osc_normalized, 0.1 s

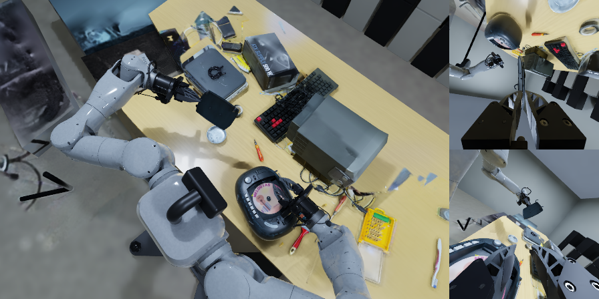R 320 -50 224, -7 99 -12, 83 13 55, 29. L 262 357 305, 56 -81 -19, 71 59 -38, 4. Camera -5 -173 1262, 22 30 -93, 81 -59 0

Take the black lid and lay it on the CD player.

[0.030, 0.113, 0.030, 0.083, 0.216, 0.042, 0.23, 0.057, -0.154, -0.002, 0.026, -0.141, -0.125, 1.00]
